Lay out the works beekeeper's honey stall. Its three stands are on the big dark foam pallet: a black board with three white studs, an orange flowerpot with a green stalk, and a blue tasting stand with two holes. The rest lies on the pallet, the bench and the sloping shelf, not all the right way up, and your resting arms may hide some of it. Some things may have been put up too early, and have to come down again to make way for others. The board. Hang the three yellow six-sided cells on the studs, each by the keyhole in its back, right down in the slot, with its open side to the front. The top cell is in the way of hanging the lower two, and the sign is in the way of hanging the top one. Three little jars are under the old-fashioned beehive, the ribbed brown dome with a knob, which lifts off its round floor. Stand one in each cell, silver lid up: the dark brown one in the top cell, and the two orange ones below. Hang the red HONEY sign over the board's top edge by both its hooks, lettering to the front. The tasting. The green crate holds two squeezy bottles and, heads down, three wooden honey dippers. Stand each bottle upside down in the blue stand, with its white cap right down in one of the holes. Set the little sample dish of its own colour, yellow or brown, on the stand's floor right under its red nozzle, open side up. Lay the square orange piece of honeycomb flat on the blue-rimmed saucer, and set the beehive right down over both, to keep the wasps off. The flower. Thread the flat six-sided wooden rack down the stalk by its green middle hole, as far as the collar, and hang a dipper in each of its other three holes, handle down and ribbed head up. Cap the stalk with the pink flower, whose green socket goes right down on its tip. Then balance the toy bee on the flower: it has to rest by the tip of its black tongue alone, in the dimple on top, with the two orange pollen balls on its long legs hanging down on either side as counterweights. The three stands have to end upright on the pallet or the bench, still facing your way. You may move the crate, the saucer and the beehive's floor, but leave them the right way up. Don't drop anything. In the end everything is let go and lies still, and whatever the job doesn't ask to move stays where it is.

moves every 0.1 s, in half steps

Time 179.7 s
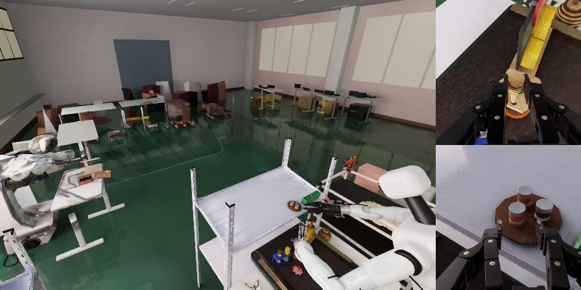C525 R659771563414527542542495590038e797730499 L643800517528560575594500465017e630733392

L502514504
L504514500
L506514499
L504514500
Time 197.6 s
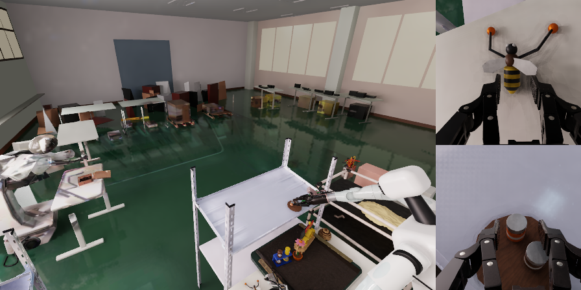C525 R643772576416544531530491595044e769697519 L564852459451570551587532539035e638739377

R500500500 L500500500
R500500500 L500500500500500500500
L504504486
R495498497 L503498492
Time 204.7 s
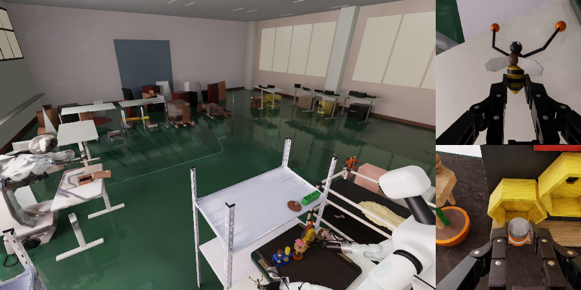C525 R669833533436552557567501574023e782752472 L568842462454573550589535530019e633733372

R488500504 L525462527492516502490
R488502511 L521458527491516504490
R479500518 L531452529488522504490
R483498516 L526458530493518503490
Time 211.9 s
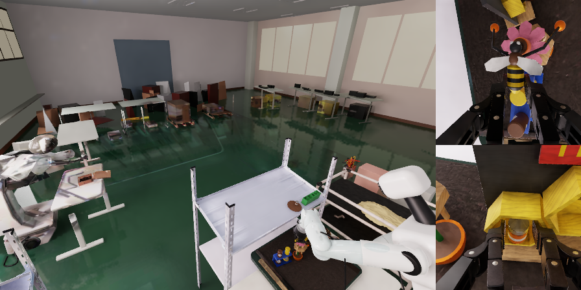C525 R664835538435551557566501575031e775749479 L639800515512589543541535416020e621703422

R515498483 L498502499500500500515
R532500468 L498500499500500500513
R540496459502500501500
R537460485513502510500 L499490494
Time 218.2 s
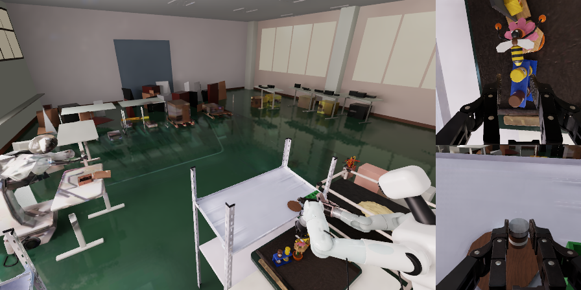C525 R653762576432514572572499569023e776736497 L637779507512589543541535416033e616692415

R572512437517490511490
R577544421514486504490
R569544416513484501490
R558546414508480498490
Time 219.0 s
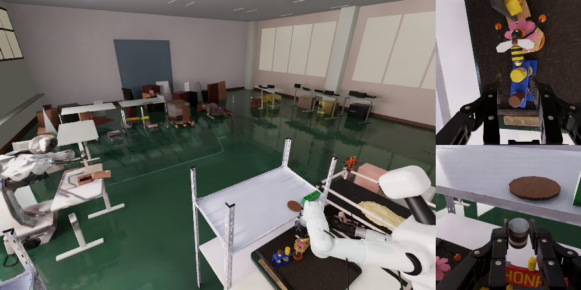C525 R676781542416509553553496585023e805738485 L637779507512589543541535416033e616692415

R509596433487482480490
R503604450482494479490
R501610468482504479490e491524473
R504614490479518485490
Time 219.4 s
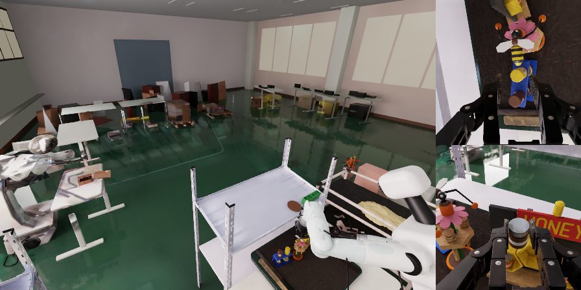C525 R677802534418527550551497586023e804740483 L637779507512589543541535416033e616692415

R509614515482526487490
R514600530487532494490
R515582537492532497490
R511558528497524498490
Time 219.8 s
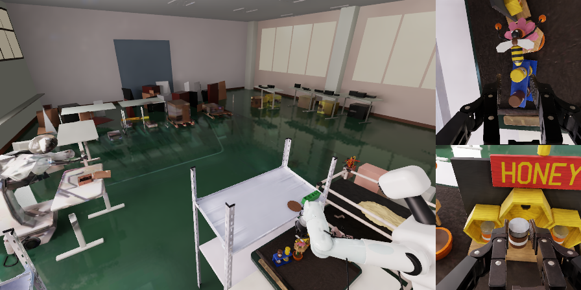C525 R680821540431535563567501574023e794749474 L637779507512589543541535416033e616692415

R506538520498518499490
R504518509498508499490
R500504500
hold
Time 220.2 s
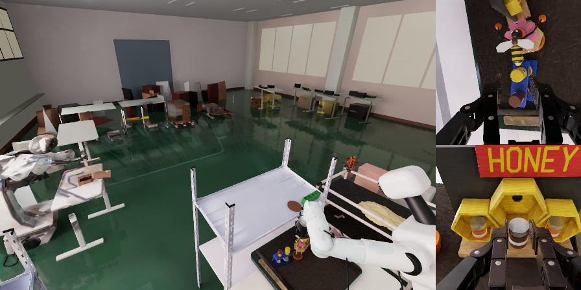C525 R680825542434536566571501570023e789751471 L637779507512589543541535416033e616692415

hold
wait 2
R494500506502500501490
R488498511504500505490
R484496514506500506490
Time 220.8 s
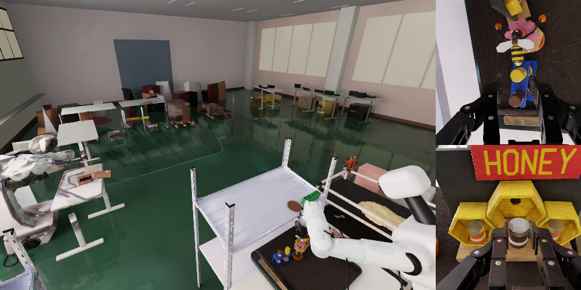C525 R680825544434535567572502570023e787751471 L637779507512589543541535416033e616692415

R483496513507498504490
R480498513
R479498515
R481500512
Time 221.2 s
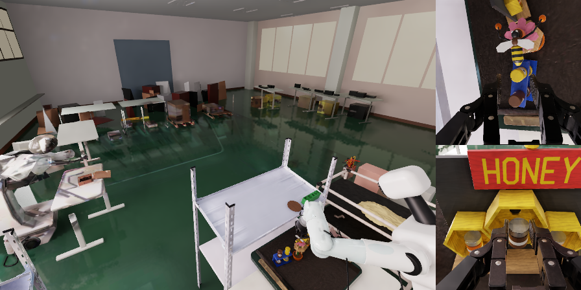C525 R677824547433531568572501570023e782752472 L637779507512589543541535416033e616692415

R486502508
R487502506
R486500508
R484500507
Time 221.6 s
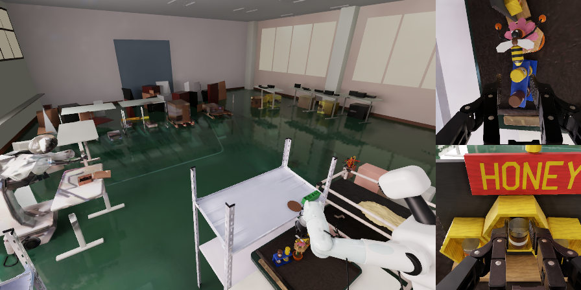C525 R674825550433531568572501570023e779751473 L637779507512589543541535416033e616692415

R489502503
R494502499
R497502498
R497502498
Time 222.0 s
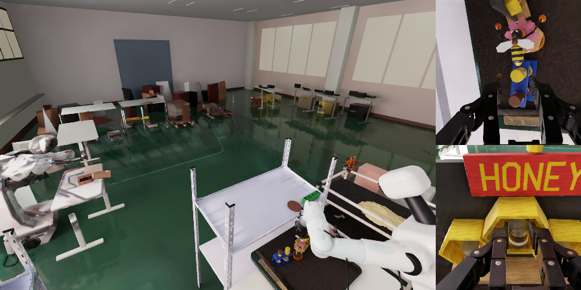C525 R674825550433531568571501570023e778751473 L637779507512589543541535416033e616692415

R497504498
R497504498
hold
hold
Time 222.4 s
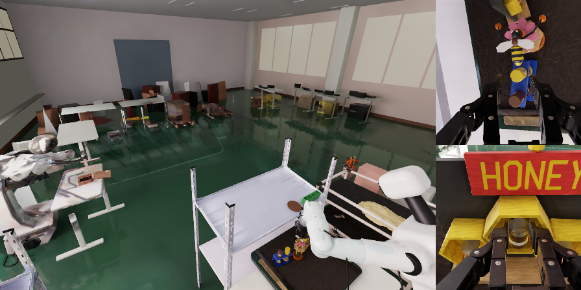C525 R673825550433531567571501570023e777751473 L637779507512589543541535416033e616692415

hold
R499502497498500499516
R499502497498500499516
R498502499499500502514
R503500502
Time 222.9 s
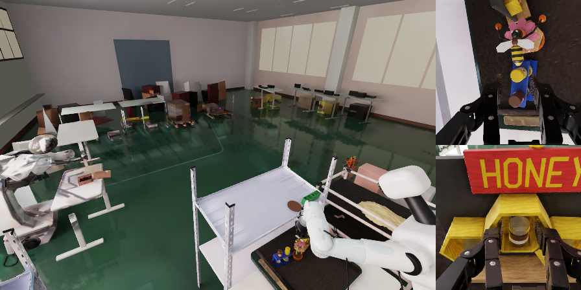C525 R673826550433532567571502570037e777751473 L637779507512589543541535416033e616692415

hold
hold
hold
R510502492
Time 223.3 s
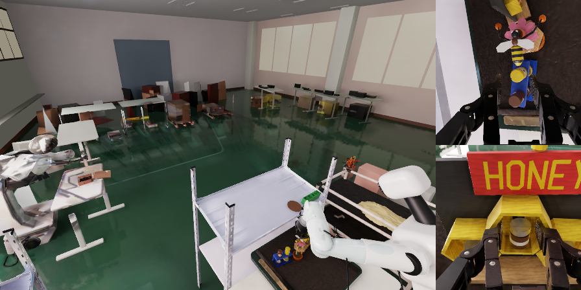C525 R673826549433531567571502570038e778752473 L637779507512589543541535416033e616692415

R518502483
R532502468
R543500461
R554480451
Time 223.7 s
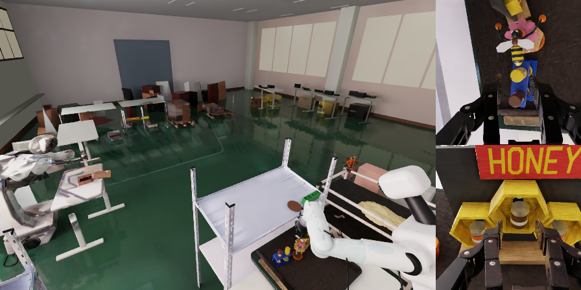C525 R680825542433531567571501571038e785752470 L637779507512589543541535416033e616692415

R556456448
R545456462
R534470476
R516484489
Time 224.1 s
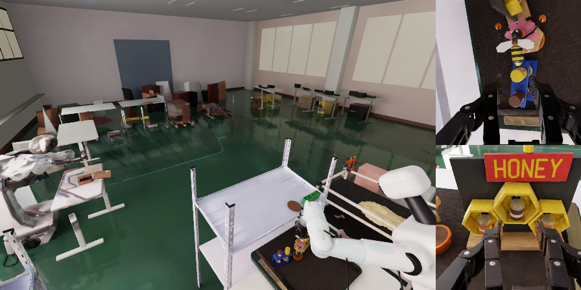C525 R687818535433531567571501570038e798750467 L637779507512589543541535416033e616692415

R507496497
hold
hold
hold
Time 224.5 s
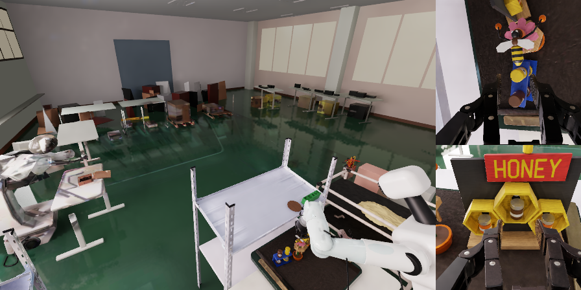C525 R688818535433531567571502570038e799750467 L637779507512589543541535416033e616692415

hold
hold
hold
hold
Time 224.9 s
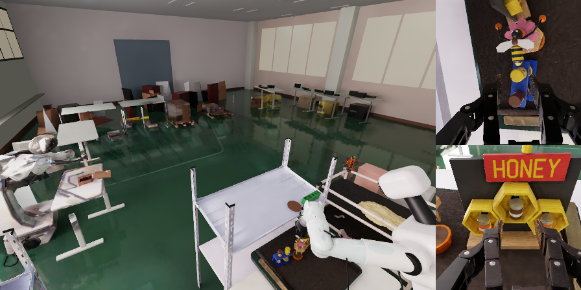C525 R688818535433531567571502570038e799750467 L637779507512589543541535416033e616692415

hold
hold
hold
hold
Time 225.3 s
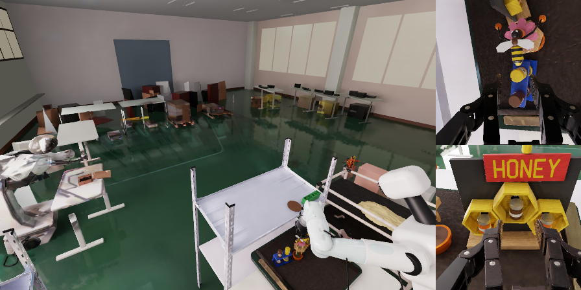C525 R688818535433531567571502570038e799750467 L637779507512589543541535416033e616692415

done
